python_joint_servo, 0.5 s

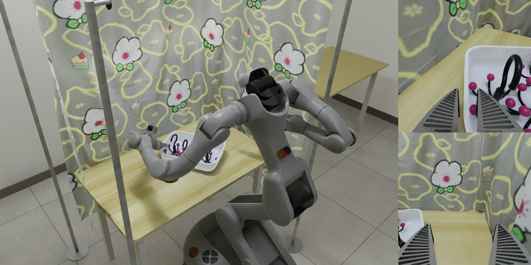R joints -127 3 9 -164 4 -17 6, 342 -265 222, 93 0 -36, 1 -100 4, 119. L joints 35 39 18 -91 -12 31 -58, 568 113 67, 33 -71 -62, -88 -47 7, 34. Camera -831 1020 1286, 63 -53 -56, -64 -76 0
right.servo_j([-2.224, 0.050, 0.164, -2.861, 0.072, -0.301, 0.106])
right.gripper.move(0.119)
left.servo_j([0.606, 0.688, 0.308, -1.587, -0.217, 0.547, -1.016])
left.gripper.move(0.034)

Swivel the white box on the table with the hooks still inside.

left.servo_j([0.588, 0.702, 0.343, -1.580, -0.245, 0.552, -0.983])
left.gripper.move(0.000)
